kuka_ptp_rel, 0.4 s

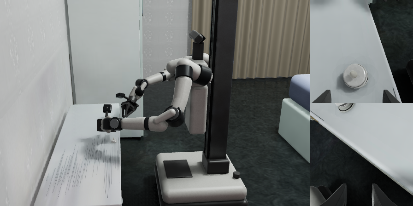R joints 18 75 6 -138 70 35 -21, 428 -139 35, 38 74 -55, 64 -64 -42, 22. L joints -23 39 -29 -91 18 0 -74, 512 46 52, -13 -88 -45, -99 14 0, 44. Torso joints 243. Base. Camera 415 1811 826, -8 -94 -34, -100 8 0

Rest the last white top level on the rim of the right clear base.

R: PTP_REL {A1 -23.95, A2 -12.83, A3 -21.02, A4 6.97, A5 -21.38, A6 12.94, A7 -10.31}
R: GRIP(22.7)
L: GRIP(44.6)
